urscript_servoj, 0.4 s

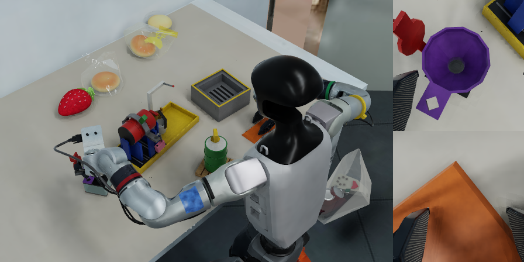R joints -9 -73 11 -6 39 29 58, 242 -203 18, 24 63 -73, 83 -53 -18, 60. L joints -43 75 -13 14 -42 56 -46, 357 288 127, 58 -35 -74, -48 -87 3, 81. Camera -424 649 1089, 52 -47 -72, -67 -74 0
servoj([-0.1628, -1.2662, 0.1983, -0.1109, 0.6728, 0.5019, 1.0041]) # right
rq_move(71) # right
servoj([-0.7558, 1.3095, -0.2352, 0.2372, -0.7344, 0.9849, -0.8086]) # left
rq_move(4) # left

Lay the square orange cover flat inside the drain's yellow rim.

servoj([-0.0846, -1.2774, 0.1643, -0.1520, 0.6895, 0.4766, 0.9818]) # right
rq_move(69) # right
servoj([-0.5098, 1.3324, 0.0432, 0.0967, -0.9111, 0.7707, -0.9055]) # left
rq_move(0) # left
